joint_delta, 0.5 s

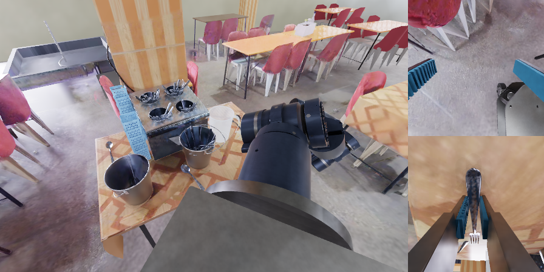R joints 60 -52 146 57 66 -64 -59, 51 -894 25, 36 -9 -93, 23 97 0, 13. L joints -44 -90 115 -142 26 67 -16, 334 420 35, 53 0 -85, 0 -100 0, 92. Torso joints 555. Base. Head -66 42. Camera 104 -71 765, 31 -67 -67, -91 -41 -1

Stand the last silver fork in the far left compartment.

R440501508541541496519493 L500500500500500500500499 B500500500 E501500
